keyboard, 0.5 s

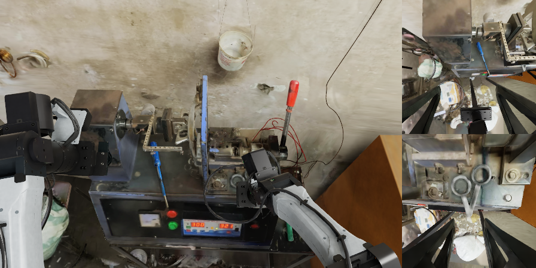R 117 795 285, -12 95 29, 99 12 2, 53. L -272 551 289, 3 89 45, 100 -1 -6, 98. Camera 861, -2 85 53, 100 3 0

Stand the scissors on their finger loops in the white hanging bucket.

R> f13 s3 k1 l1 x1
